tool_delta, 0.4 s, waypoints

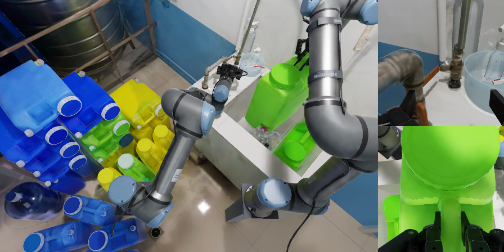R 450 663 626, -32 92 -24, -62 0 79, 23. L 250 977 921, 32 29 90, 94 0 -33, 87. Camera 1082, -1 89 47, 100 1 0

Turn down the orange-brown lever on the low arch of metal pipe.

R500500500500500500477 L490525485497490501500
